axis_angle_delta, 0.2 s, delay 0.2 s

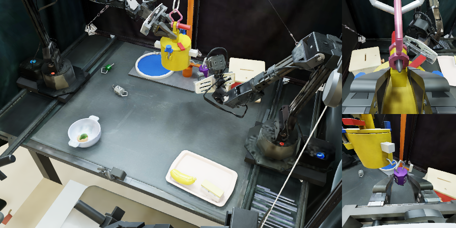R 117 -148 193, 74 64 -20, 66 -75 3, 35. L 126 -26 323, -3 -93 -36, -100 3 -1, 24. Camera -772 -386 948, 62 26 -74, 39 -92 0

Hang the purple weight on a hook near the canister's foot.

right position: 0.0 0.3 0.0; rotation: 0.37 -0.92 -0.10 0.6; gripper: 0.0
left position: 0.0 0.0 0.0; gripper: 0.0
